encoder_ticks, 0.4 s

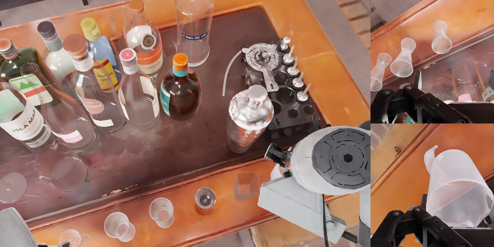R joints 15 -11 25 -166 -31 153 111, 289 -289 78, 21 -22 -95, 70 71 -1, 75. L joints -10 -40 -45 -167 -41 147 9, 273 207 190, 26 -14 -96, 48 88 0, 87. Camera 153 -3 761, 40 -12 -91, -29 -96 0
2219,1922,2334,157,1699,3792,3312,75,1930,1591,1534,150,1579,3719,2145,87

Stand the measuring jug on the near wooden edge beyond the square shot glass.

2212,1932,2333,157,1691,3806,3317,88,1930,1591,1534,150,1579,3719,2145,88
